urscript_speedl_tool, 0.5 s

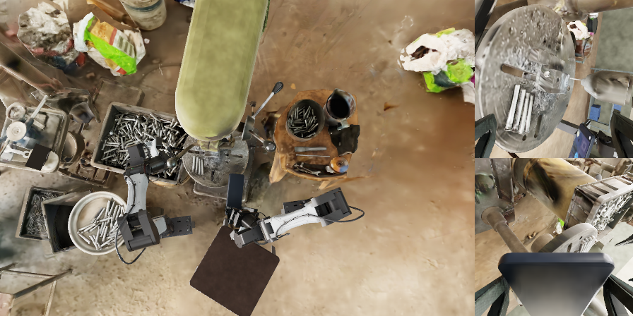R -10 1333 38, -55 68 49, -78 -63 0, 79. L -247 1297 259, 72 55 42, 52 -83 19, 98. Camera 2137, 0 98 19, 100 0 0

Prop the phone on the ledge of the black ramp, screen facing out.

speedl(in_tool([0.038, 0.096, -0.151, -0.79, 0.23, 0.45]), a=5) # right
rq_move(157) # right
speedl(in_tool([-0.237, 0.100, 0.032, -0.47, -0.55, -0.22]), a=5) # left
rq_move(0) # left
